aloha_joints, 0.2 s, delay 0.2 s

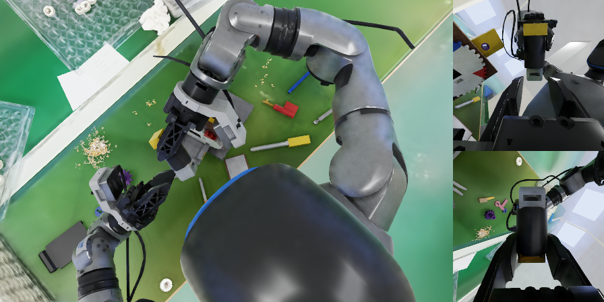R joints -68 -52 41 5 -27 -71 30, 230 9 242, -12 81 -58, -38 50 78, 33. L joints -35 48 -42 17 -86 37 -84, 198 40 208, -13 -87 48, -40 49 77, 34. Camera 91 14 765, 14 -13 -98, -69 -72 0
[-0.615, 0.839, -0.738, 0.303, -1.501, 0.645, -1.461, 0.42, -1.195, -0.900, 0.712, 0.088, -0.473, -1.237, 0.520, 0.41]

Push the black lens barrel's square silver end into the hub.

[-0.615, 0.841, -0.743, 0.303, -1.498, 0.644, -1.462, 0.42, -1.269, -1.006, 0.797, 0.162, -0.295, -1.152, 0.614, 0.00]
